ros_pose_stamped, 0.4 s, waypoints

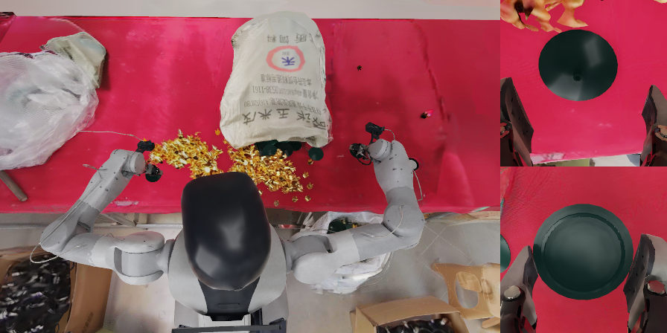R 484 -574 92, 48 2 -88, -32 -93 -20, 74. L 394 387 45, 21 -3 -98, -15 -99 0, 94. Camera -46 -49 1168, 38 -2 -92, -1 -100 2
right_pose: {position: {x: 0.4836, y: -0.5745, z: 0.0916}, orientation: {x: -0.951, y: 0.185, z: -0.241, w: 0.058}}
right_gripper: {position: 0.0737}
left_pose: {position: {x: 0.3943, y: 0.3865, z: 0.0446}, orientation: {x: 0.992, y: -0.074, z: 0.104, w: 0.006}}
left_gripper: {position: 0.0938}

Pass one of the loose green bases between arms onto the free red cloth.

right_pose: {position: {x: 0.4938, y: -0.6101, z: 0.0398}, orientation: {x: -0.951, y: 0.166, z: -0.256, w: -0.045}}
right_gripper: {position: 0.0334}
left_pose: {position: {x: 0.3943, y: 0.3873, z: 0.0445}, orientation: {x: 0.992, y: -0.073, z: 0.104, w: 0.005}}
left_gripper: {position: 0.0953}
